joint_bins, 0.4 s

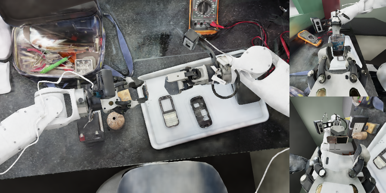R joints -12 -35 1 -89 74 -15 60, 399 -62 188, -8 100 -3, 4 -3 -100, 108. L joints 5 -36 13 -104 28 -28 23, 382 3 189, 9 -99 -5, -100 -9 1, 35. Camera 192 17 1148, 18 -2 -98, -11 -99 0

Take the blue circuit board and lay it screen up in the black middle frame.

123 134 127 122 134 126 127 230 134 120 126 136 132 130 140 61
